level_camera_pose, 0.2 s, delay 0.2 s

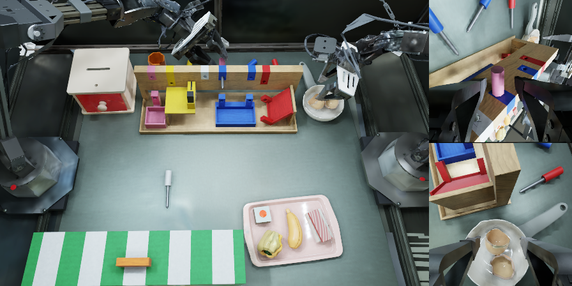R 294 694 510, -39 91 12, 25 -2 97, 53. L 17 647 567, 76 62 -21, 64 -77 0, 34. Camera 770, 0 90 44, 100 -1 0
R573673377461591512525498597053 L504662392576562479564423500034

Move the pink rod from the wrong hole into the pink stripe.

R574673377461591512525498597052 L505664393576562480564423501034
